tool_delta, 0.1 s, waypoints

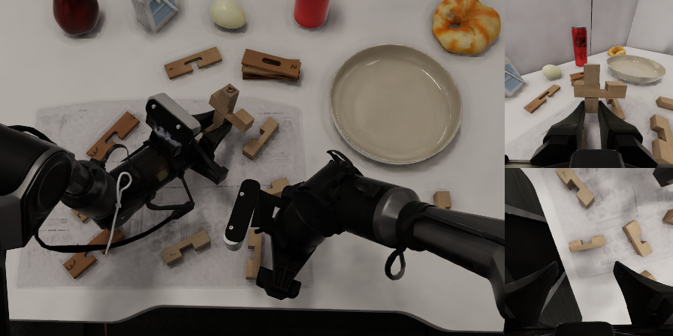R 46 794 194, -20 98 -3, 29 8 95, 90. L -40 804 390, 63 36 68, 74 -2 -67, 19. Camera 859, 1 93 37, 100 -1 0

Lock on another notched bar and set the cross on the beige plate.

R520499507496508474501 L500500500500501500487
